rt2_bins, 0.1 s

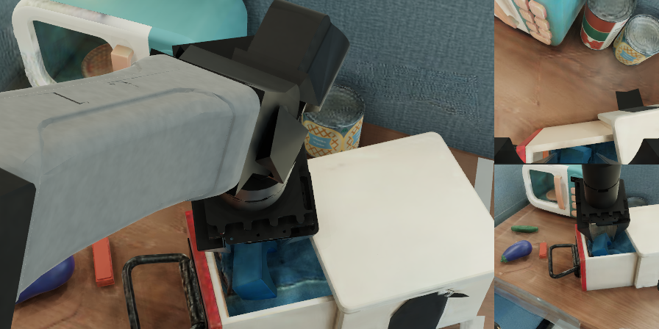R 324 -21 68, 46 19 -87, 48 -87 6, 45. Camera -8 -147 589, 60 24 -76, 37 -93 0

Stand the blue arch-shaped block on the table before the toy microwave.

0 129 128 130 128 127 128 109
